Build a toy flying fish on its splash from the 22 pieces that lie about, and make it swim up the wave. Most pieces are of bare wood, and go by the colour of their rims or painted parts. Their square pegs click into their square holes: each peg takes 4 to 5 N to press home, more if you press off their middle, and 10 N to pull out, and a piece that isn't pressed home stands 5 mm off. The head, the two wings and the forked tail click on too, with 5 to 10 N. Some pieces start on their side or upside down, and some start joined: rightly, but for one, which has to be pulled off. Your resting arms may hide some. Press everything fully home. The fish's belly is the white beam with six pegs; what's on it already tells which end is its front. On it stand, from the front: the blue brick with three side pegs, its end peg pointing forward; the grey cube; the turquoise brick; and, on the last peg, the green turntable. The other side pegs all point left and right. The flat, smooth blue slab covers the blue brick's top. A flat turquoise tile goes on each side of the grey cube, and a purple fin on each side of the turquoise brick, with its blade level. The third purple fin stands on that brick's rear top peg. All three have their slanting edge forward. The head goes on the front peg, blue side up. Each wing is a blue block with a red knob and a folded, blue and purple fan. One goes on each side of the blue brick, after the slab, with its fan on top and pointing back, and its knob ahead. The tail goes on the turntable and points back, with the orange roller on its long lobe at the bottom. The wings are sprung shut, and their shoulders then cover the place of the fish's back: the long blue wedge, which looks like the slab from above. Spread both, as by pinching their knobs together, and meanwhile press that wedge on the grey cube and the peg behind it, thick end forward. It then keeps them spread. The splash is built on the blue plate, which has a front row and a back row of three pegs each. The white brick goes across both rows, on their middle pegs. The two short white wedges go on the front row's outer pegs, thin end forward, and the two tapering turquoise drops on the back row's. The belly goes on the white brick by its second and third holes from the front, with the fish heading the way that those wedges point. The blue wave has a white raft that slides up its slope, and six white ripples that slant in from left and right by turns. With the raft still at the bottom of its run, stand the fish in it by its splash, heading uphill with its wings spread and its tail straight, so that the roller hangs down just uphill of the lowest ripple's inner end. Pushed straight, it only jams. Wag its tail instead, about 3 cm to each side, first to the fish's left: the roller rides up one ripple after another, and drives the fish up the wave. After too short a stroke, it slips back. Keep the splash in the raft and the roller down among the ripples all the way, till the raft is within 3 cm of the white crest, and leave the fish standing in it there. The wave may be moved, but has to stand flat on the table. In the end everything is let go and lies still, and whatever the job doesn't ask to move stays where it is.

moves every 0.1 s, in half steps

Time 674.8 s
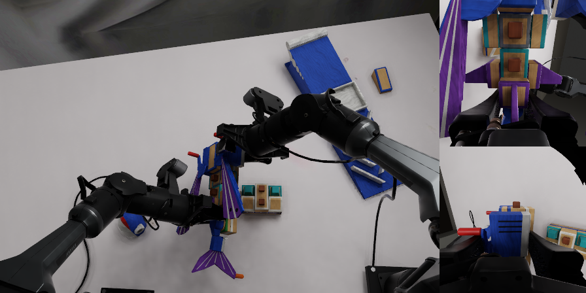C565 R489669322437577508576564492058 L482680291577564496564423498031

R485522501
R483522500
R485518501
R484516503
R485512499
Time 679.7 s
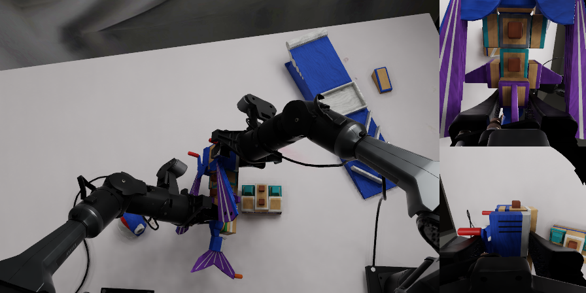C565 R485674321436577507576564492058 L482680291577564496564423497031

R500502500
hold
hold
hold
hold
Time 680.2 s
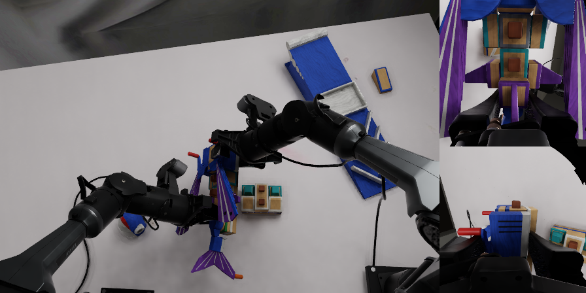C565 R485675321436577507576564492058 L482680291577564496564423498031

R499504497497498501490 L503498499
R497508497495496502490 L504494499
R493510495497496503490 L506492500503502499490
R491512495497496503490 L508490501
R491512495497498503490 L509486499507506498490
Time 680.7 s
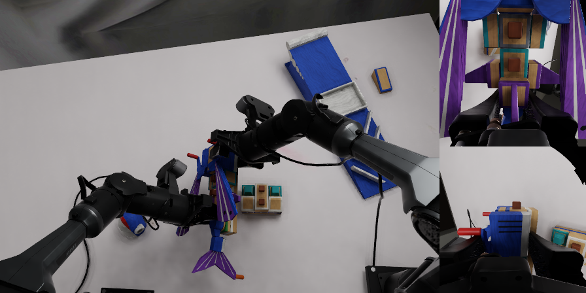C565 R484676322435575505575566492058 L482680291577564495564423501031

R492512493495496502490 L511484500508506496490
R493512491 L511484500508508496490
R494508492 L511486500510508497490
R496508492 L511484500512510496490
R496506492 L511484500512510496490
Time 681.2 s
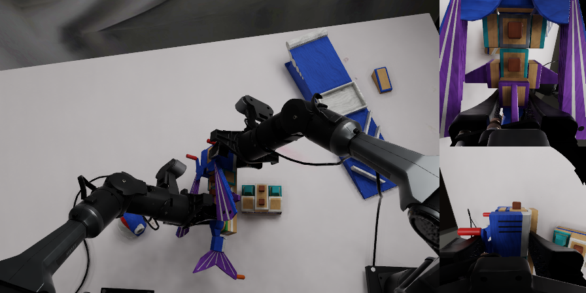C565 R484677322434575504574566492058 L482680291577564496564423504031

R496506492 L511484500512510496490
R496506492 L511484500512510496490
R496506492 L511484500512510496490
R496506492 L511484500512510496490
R498506493 L509486499512510496490
R496506492 L509486499510510497490
R496506492 L509486499510510497490
R496506492 L509486499510508497490
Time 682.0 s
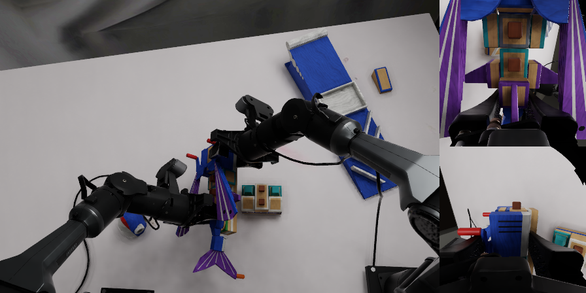C565 R484676322434575505574567492058 L482681291576565496565424502031

R496506492 L510486497508508496490
R496506492 L508486496508508494490
R496506492 L508486496508508494490
R496506492 L508486496508508496490
R496506492 L508486496508508496490
R496506492 L508486496508508494490
R497506490 L510484497508508494490
R495508490494496500490 L511482498508510494490
R495508490492494499490 L512480496508510494490
R496510488492494497490 L514476496509510493490
R496508488494496498490 L514478496511510493490
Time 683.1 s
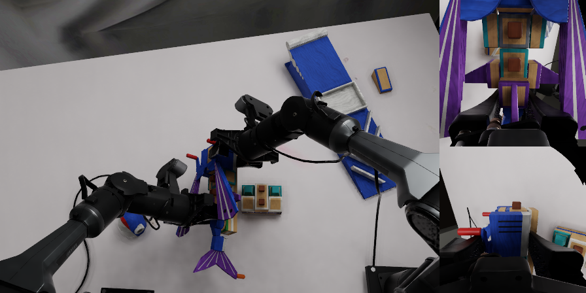C565 R484677322434575502574566492058 L482681291576565496565424503031

R496508488494496498490 L514478496511510493490
R495508490 L514478496511512493490
R495506490 L513478498511510493490
R495506490 L511478498511510493490
R495506490 L511478498511512493490
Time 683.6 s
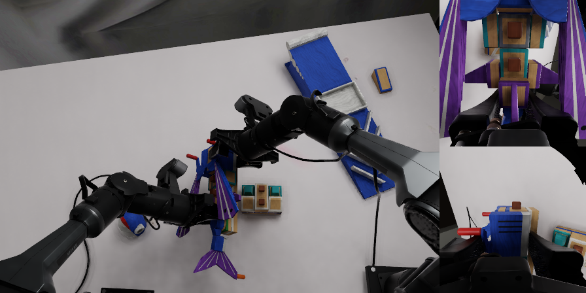C565 R484677322434575501574566491058 L482681291576565496565424503031

R495506490 L513478498511510493490
R495506490 L513478498511510493490
R495506490 L511478498511510493490
R497506490 L511478498511512493490
R495506490 L511478498511510493490
R495506490 L513478498511510493490
R495506490 L511478498511510493490
R499500491500500500490 L507486498510510495490
R504494495502502501490 L501492498510508497490
R505490498504504501490 L496500499508506496490
R509484499506506502490 L492506499507506498490
R507488498504504501515 L492504499
R504490499504504501515 L494504500
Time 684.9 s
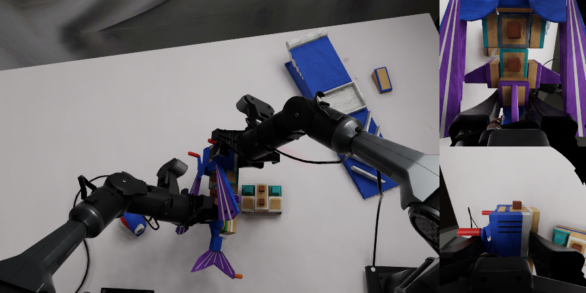C565 R484676321433574503574567492065 L482681291576564496564423496031

R504494499502504501511 L496504501
R506496500 L496504501496496501490
R506496502 L496504501496496501490
R506496500 L496504501496496501490
R519482500 L496504501496496501490
R530470500 L496504501496496501490
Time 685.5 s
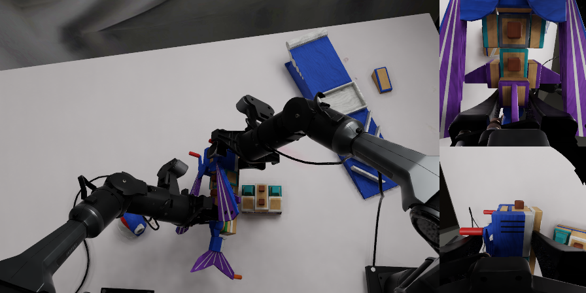C565 R484675321433574503574567491071 L482680290577564495564423495031

R540458499 L496504501496496501490
R546448501 L495504502494494500490
R547456506499508502500 L494508500493494502490
R544468507494516504500 L492508497493494502490
R549478506487526508525 L492510497492494504490
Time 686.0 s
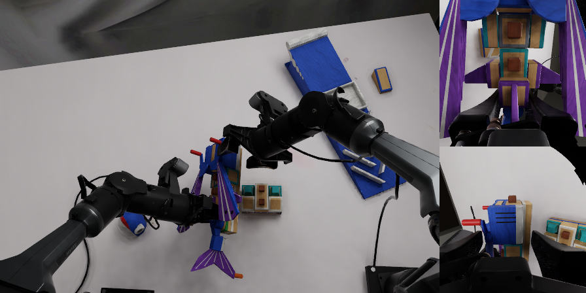C565 R490671320433574502573567488071 L483680291578563496563422494031

R553480506479534512525 L492510497492494504490
R556478505476538515512 L492510497492494504490
R556478505476538515500 L493510495492494504490
R556478503476538515500 L492510499497500509490
R556478503473540516500 L492510506502504513490
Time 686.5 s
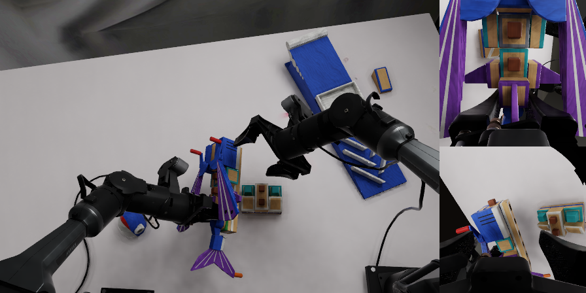C565 R501671320428569505561566456096 L483679291577564496563423492031

R556478503473540516500 L488510511511510523490
R556480503473540516500 L487512512515516531490
R554480502474538514500 L486514516519520536490
R555480500474538514500 L484514520521518537490
R555480500474538514500 L484516522523518538490
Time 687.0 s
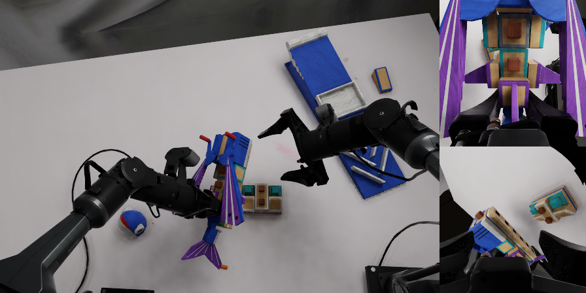C565 R512670319424564510540558429096 L482678294564576494571437468031

R555482500474538514500 L483516524523516536490
R544482501479532512500 L482516528525516536490
R536484500484526509500 L483516530525516536490
R523484500494516506500 L484516533525514536490
R515484501499510504500 L486518535528514535490
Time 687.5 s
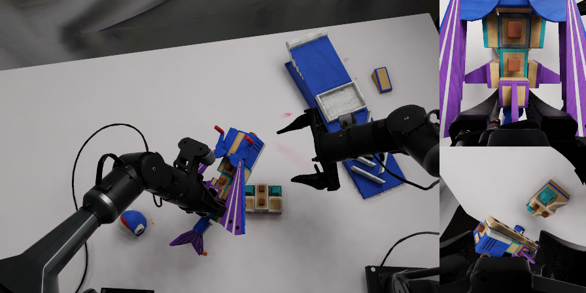C565 R518670319423562514524549416096 L481678296547588497573459446031

R510484501501506503500 L486516535528514535490
R508484501 L487514538529514533490
R508484501 L488512540531514532490
R508484501 L489512538531514532490
R508484501 L489510538531514532490
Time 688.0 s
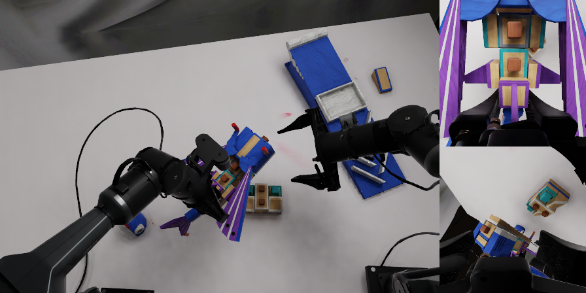C565 R518670319422561515522548415096 L478678301526596509565490424031

R508486501 L490510541532514530490
R506490500 L490508541532516530490
R503494499 L492506540532516530490
R502496501 L492506540532516528490
L492504540534516529490
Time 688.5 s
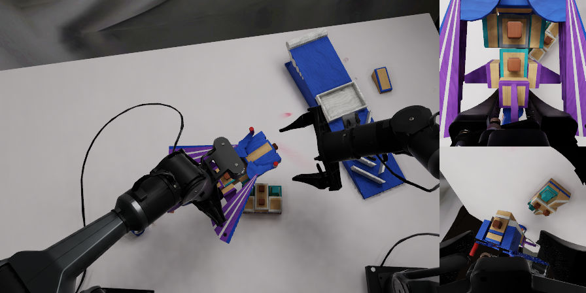C565 R519669319422561516521549416096 L477678305508597524548517414031

L494504540535518527490
L497504539534516525490
L499504532526510516490
L498506531524508515490
L498506531528512518490
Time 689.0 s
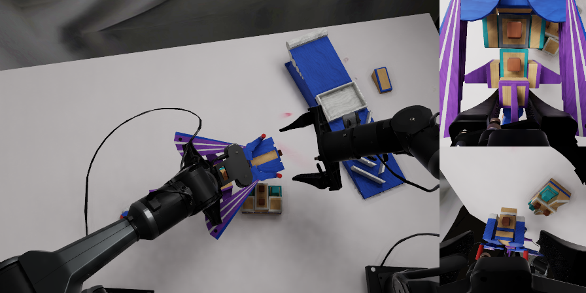C565 R519668319422561516521549416096 L476677309498593537531536412031

L499508527523508514490
L500508525519506511490
L500508523518506509490
L500510519515502505490
L501512515513498500490
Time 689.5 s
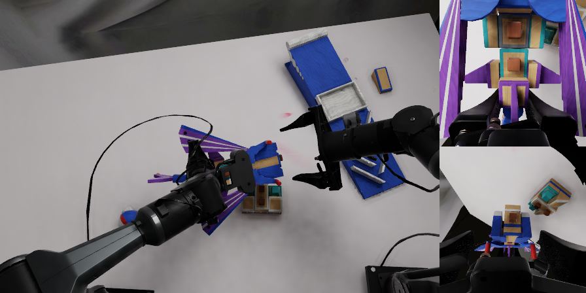C565 R519668319422561517521550416096 L475676312492588547517547414031

L504512512510494497490
L506510513508494494490
L507510511506494494490
L506510513506494494490
L506510513506496494490
L506510513506494494490
L506510513506494494490
L506510513506496494490
L506510513506496494490
L506510513506494494490
L506510513506494494490
R490508492499502504500 L504510512506494494490
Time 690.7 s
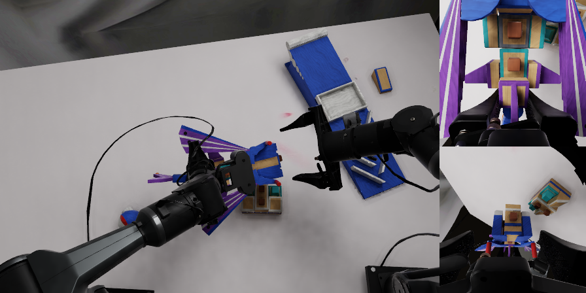C565 R519668320422561517521550416096 L475677312491588548516548414031

R478516484497504509500 L504510512506494494490
R468524489499504508500 L506510513506494494490
R461528501 L506510513506494494490
R460530511 L504510512506494494490
R461536514 L504510512506494494490
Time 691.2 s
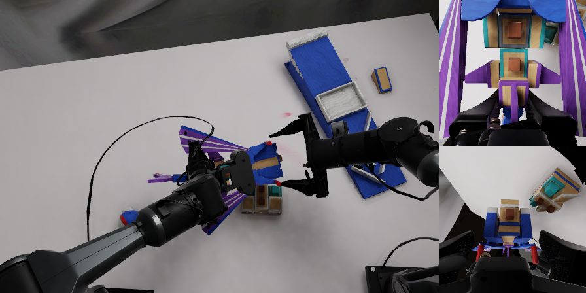C565 R513671318420557517518550415096 L475677312491588548516548414031

R463538515 L506510513506494494490
R466536511 L504510512506494494490
R475530510 L504510512506494494490
R480526510 L506510513506494494490
R482524509 L506510513506494494490
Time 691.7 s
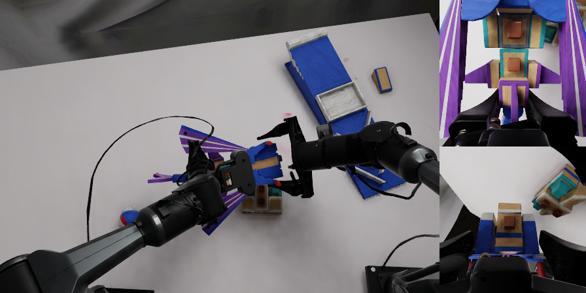C565 R507676319420557517517550415096 L475677312491588548516548414031

R482522509 L504510512506494494490
R487518508 L504510512506494494490
R488518509 L504510512506494494490
R486518510 L504510512506494494490
R488516509 L506510513506494494490
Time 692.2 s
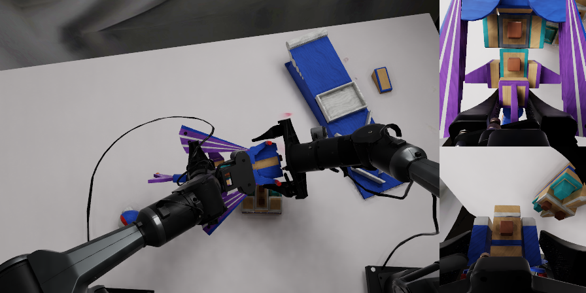C565 R504678319420557517517549415096 L475677312492587548516549414031

R488514509 L505508510506494496490
R490512511 L502506507503496497490
R492510510 L500504506
R495508509 L501502504
R497506509 L501502504
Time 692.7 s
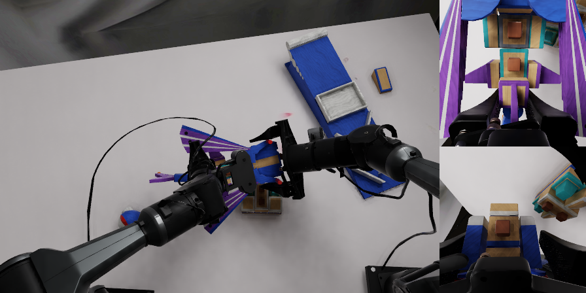C565 R503679320420557517517549415096 L475677313492587549517549415031

R497506509 L501502504
R497508508 L501502504
R497508508 L501502504
R497508508 L501502504
R497508508 L501502504
R497508508
R498508506
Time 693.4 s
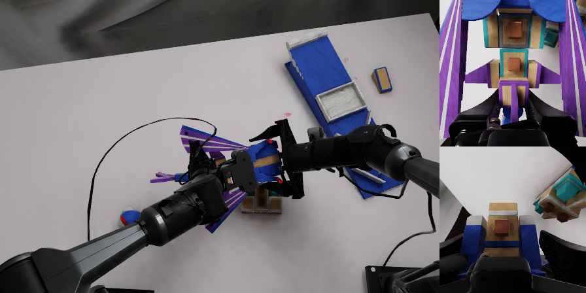C565 R503679320420557517517549415096 L476678313492587549518550415031

R498506506
R499504504
R499502504
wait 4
R525486507501498496500
R551470512504496495500
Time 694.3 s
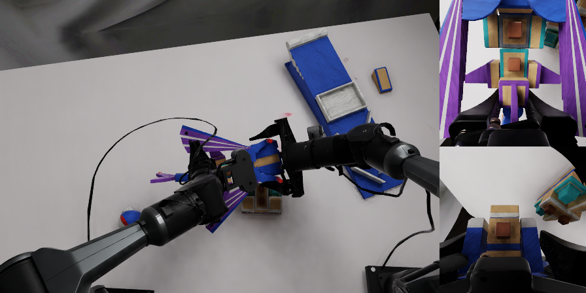C565 R504679321421559518518550415096 L476678313492587549519550415031

R537478509504496495500
R508492501
R491500495
R486504497
R487508502
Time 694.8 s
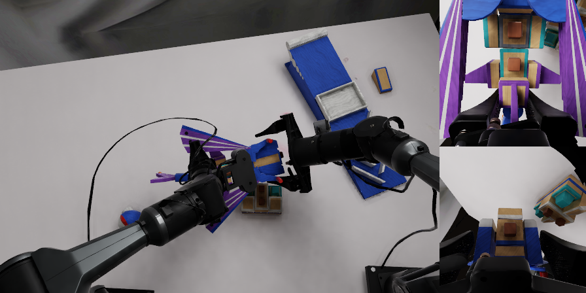C565 R506678322422560517520550416096 L476678313492587549519550415031

R486508504
R490506503
R490506503
R490506505
R490506505
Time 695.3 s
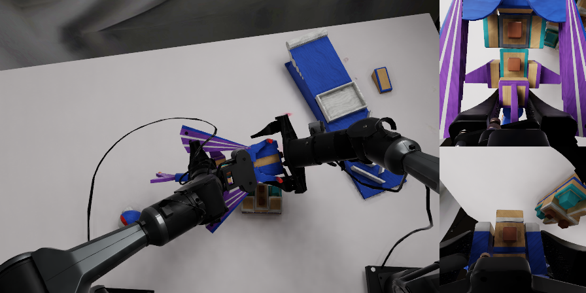C565 R504680322422560517520550416096 L476678313492587549519550415031

R490506505
R494502504
R497500501
hold
hold
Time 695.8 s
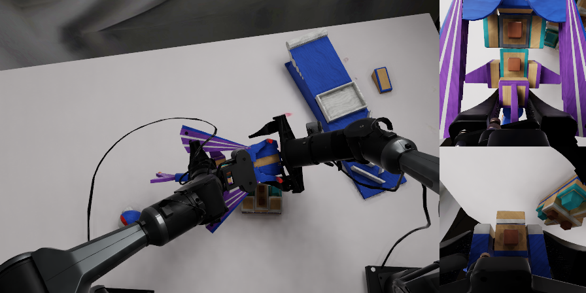C565 R503681323422560517520550416096 L476678313492587549519550415031

R500500500499500502460
R500500500499500502460
R500500500499500502460
R500498500499500502460
R500498500500500500460
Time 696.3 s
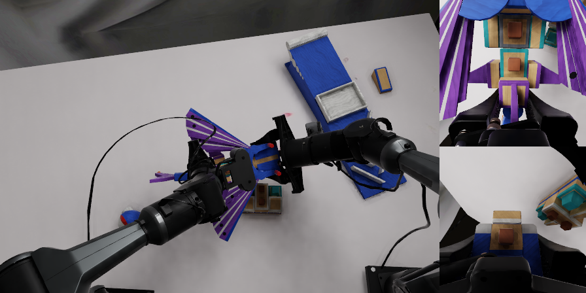C565 R503681323422560517520551416063 L475678314492586550520550416031

R500498500500500500460
hold
hold
hold
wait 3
R500498500499500502523
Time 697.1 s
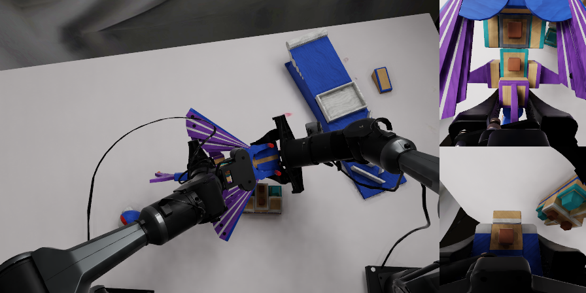C565 R503681323422560517520551416064 L475678314492586550520550416031

R500498500499500502523
R498498499500500500518
hold
hold
hold
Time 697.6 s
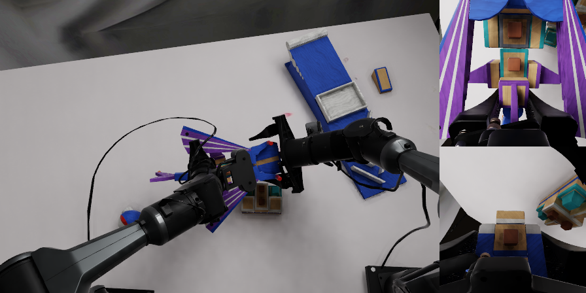C565 R503681323422560517520550416084 L475678314492586550518550415031

hold
R516488497
R530478494
R540470489
R542468483
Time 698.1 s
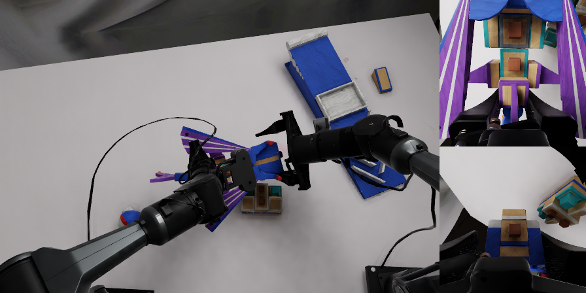C565 R507677324422560519519551416084 L475678314492587550519550416031

R542470477
R543472475
R543472475
R545474475
R528488476501488498500 L477488500497496501490
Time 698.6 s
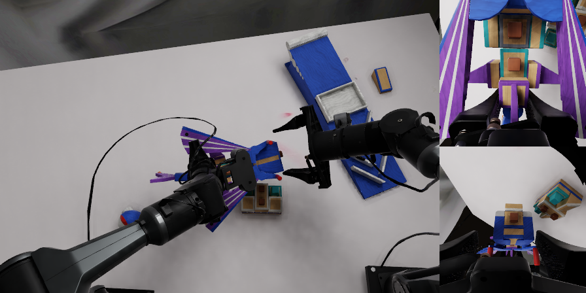C565 R516671322422559519519552416084 L475678313492587549519550416031

R510500478505480498500 L458476500495490502490
R498508480510472495500 L435466509496482501490
R495512485515466493500 L421458521497474497490
R494516487513468492500 L431462522499474496490
R493518485513466492500 L432460525501474496490
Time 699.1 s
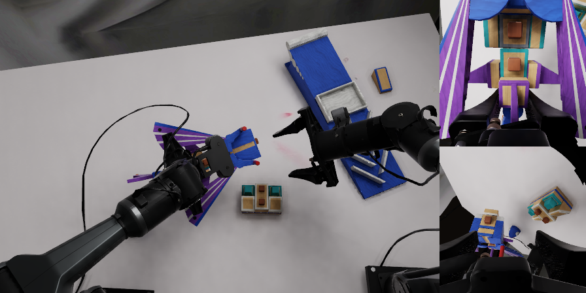C565 R517671320422561512532557424084 L464673315486588545530547417031

R491518482513464492500 L431460527502472494490
R491516482511466493500 L439462523502476494490
R491518482511466493500 L434460525502474494490
R491518482511466493500 L434460524502476494490
R493518483511468493500 L439462523502476494490
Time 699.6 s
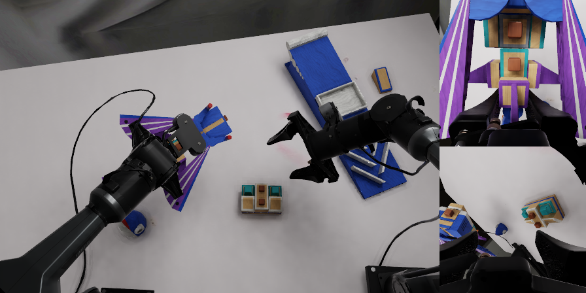C565 R515674319424565502551561440084 L450667321480589541548546425031

R495512485506476496500 L459472515501484496490
R495514483508472494500 L466474513501488496490
R493516483511468493500 L468476512503488497490
R493516483511468493500 L473478512503490497490
R491518482513464492500 L482482509503494497490
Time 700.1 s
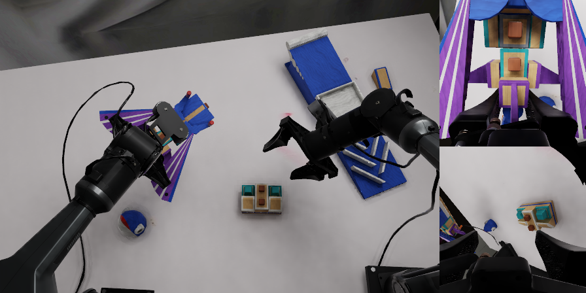C565 R514676318428569494563563455084 L443664323477589539555545430031

R491520482516460491500 L490484505
R493518483511468493500 L497486503
R495518483509468493500 L497488503
R495518483511466493500 L497488503
R495516483511468493500 L497488503
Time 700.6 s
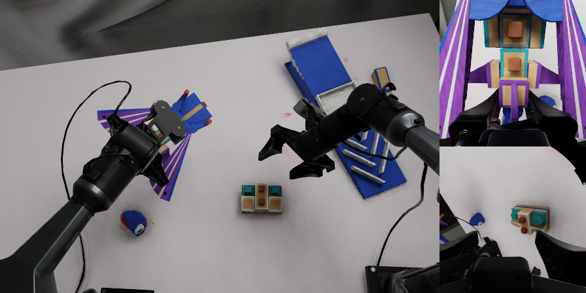C565 R512679317433574487574563475084 L443664323477589539556544430031

R496518482511466493500 L497488503
R495518483512464491500 L497488503
R497518484511468493500 L499490502
R499514485506478496500 L499492502
R500510487501488498500 L500496500
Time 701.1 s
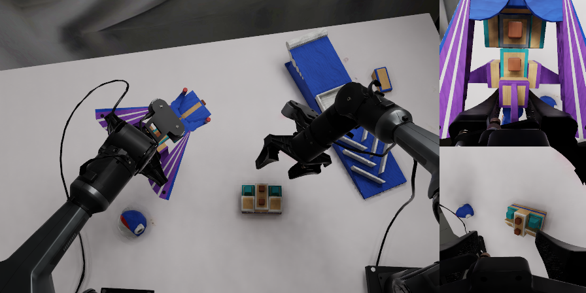C565 R511681315439577482579561493084 L443663323478589540556545430031

R501506490499492497500
R501504492498494499500
R501506490498494499500
R501506490496494499500
R501506490496494499500
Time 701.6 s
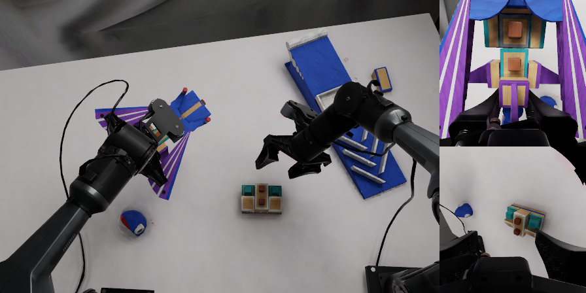C565 R511681316440578482580560494084 L443663323478589540556545430031

R501506490496494499500
R500504489
R500504489
R500506489
R501506490
R501506490
R498512487503482497500
R495518483511468493500
R493522483517458489500
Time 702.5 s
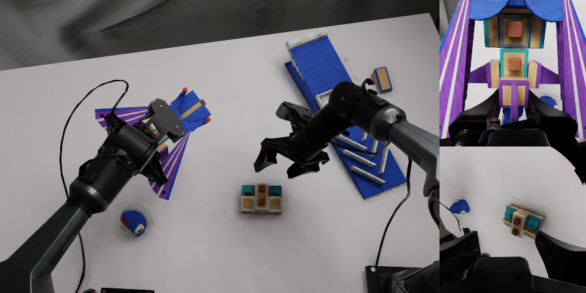C565 R511682315442579480581559501084 L443663323478589540556545430031

R493524483519454488500
R495524483519452488500
R497526484519452488500
R496526486519452488500
R496526486519452488500
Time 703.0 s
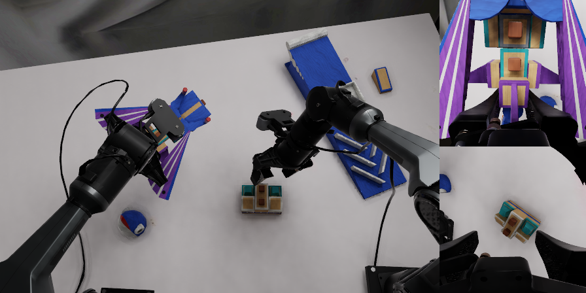C565 R509686313457587476579549537084 L443663323478589540556545430031

R496526488519454488500
R495526490519454488500
R494526492521454488500
R496526492521454488500
R496526494521454488500
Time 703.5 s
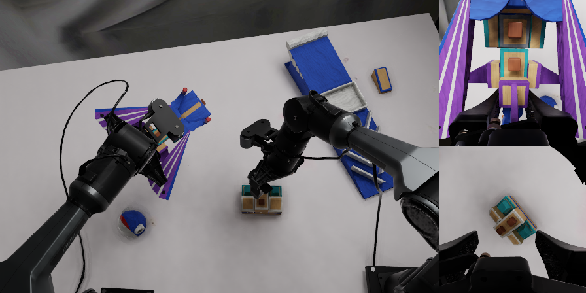C565 R508690310472593477566537566084 L443663323478589540556545430031

R493524495523454489500
R493524495524454487500
R493524495524454487500
R495526496521454488500
R494526498521454488500
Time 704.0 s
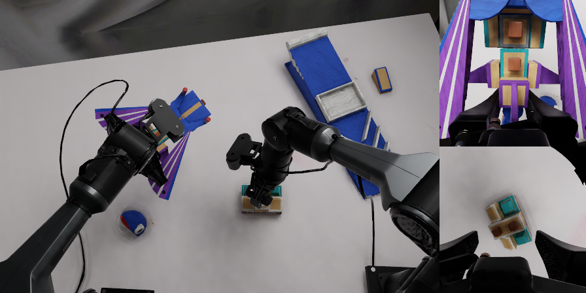C565 R506694308485598484545521587084 L443663323478589540556545430031

R492524497521454488500
R492524497521456488500
R496518499516466491500
R499520497515468493500
R499522496514468490500
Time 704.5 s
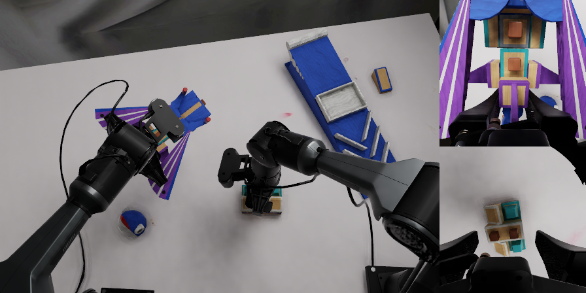C565 R504696308493600494522507597084 L443663323478589540556545430031

R500522494512470491500
R503522492510474491500
R505520493510476491500
R506518494506482494500
R508516496504490495500
